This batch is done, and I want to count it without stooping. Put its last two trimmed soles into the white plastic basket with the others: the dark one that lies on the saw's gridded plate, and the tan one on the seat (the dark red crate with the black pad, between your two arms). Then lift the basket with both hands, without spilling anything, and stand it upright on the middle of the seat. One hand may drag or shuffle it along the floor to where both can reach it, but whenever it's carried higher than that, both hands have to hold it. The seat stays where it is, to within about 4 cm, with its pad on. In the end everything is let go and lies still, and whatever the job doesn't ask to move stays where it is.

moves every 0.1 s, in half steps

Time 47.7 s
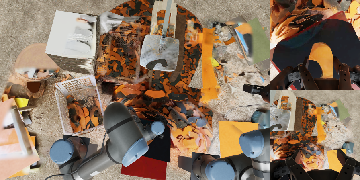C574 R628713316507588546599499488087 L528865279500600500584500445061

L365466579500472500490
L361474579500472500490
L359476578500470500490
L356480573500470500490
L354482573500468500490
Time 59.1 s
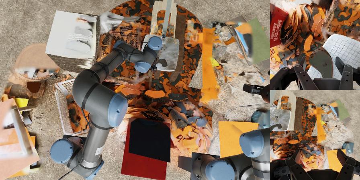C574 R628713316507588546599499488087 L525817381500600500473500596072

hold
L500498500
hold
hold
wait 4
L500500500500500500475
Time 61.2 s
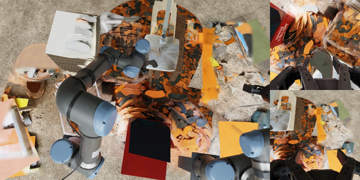C574 R628713316507588546599499488087 L505809371500600500453500588060

L348524448500448500490
L351542445500450500490
L353550443500452500490
L353558441500452500490
L355560442500452500490
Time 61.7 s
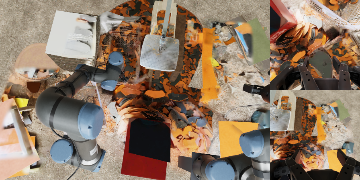C574 R628713316507588546599499488087 L471820358500600500423500563060

L355560442500452500490
L355560442500452500490
L356560440500452500490
L355562442500452500490
L356562440500452500490
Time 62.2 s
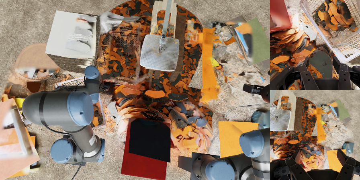C574 R628713316507588546599499488087 L438833345500600500405500530060

L356564440498452500490
L358564438498452500490
L358566440498452500490
L371584445500456500490
L384602451500462500490
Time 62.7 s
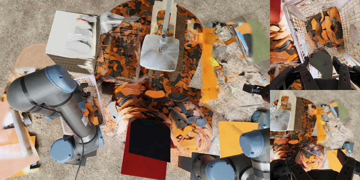C574 R628713316507588546599499488087 L409847333500600500400500496060

L418628463500474500490
L443640472498482500490
L477650484498490500490
L490652491
L501652496
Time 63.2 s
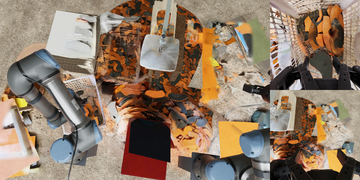C574 R628713316507588546599499488087 L397882328500600499402500482060

L501652496
L501652496
L501652496
L500642498
L501630496
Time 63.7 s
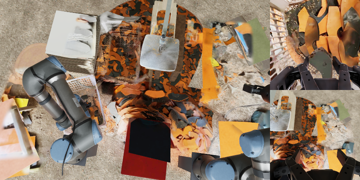C574 R628713316507588546599499488087 L397916327500600499402500482060

L501602496
L501582496
L499556498
L499546498
L500524498500500500517
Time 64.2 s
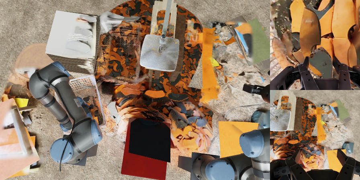C574 R628713316507588546599499488087 L397931327500600499402500482060

L500512498500500500518
L500502498500500500517
L500502498500500500508
hold
hold
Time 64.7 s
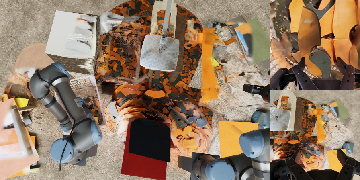C574 R628713316507588546599499488087 L397933327500600499402500482077

hold
R485508503498492500500 L500492498
R470516503499486498500 L500484500
R445530508497474497500 L500478500
R434534509497470497500 L497478503
R403550512493454494500 L500472502
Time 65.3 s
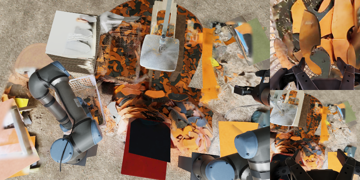C574 R618718317501589545600497504087 L397929327500600499402500482077

R383562516493446494500 L500462502
R364572518492436492500 L500448502
R364572518491436494500 L500442502
R363574517490436491500 L499434504
R363574517489436493500 L499430504
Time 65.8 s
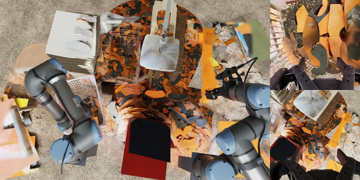C574 R591732320488592536588493547087 L397919327500600499402500482077

R361574517492436492500 L500424502
R363574517491434494500 L500424502
R363574515492436492500 L500424502
R365574516490436491500 L500426502
R363572517492436492500 L500426502
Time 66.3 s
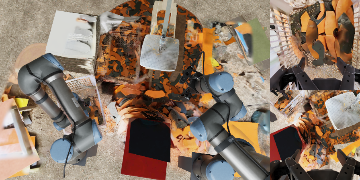C574 R557751324479596518549494587087 L397901327500600499402500482077

R364576518493434494500 L500424502
R366580518495434495500 L500424502
R369582517496434493500 L500424502
R370586519497434493500 L500426502
R373588518497434493500 L500424502
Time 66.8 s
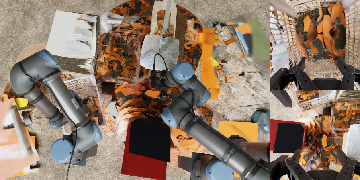C574 R527770329478598503498497600087 L397884327500600499402500482077

R377594519499436496494 L497426497
R377596519501436494494 L491426494
R379600519503434497490 L478434487
R381602520505434497495 L470442481500498498500
R384606520505434497492 L460458470500496498493
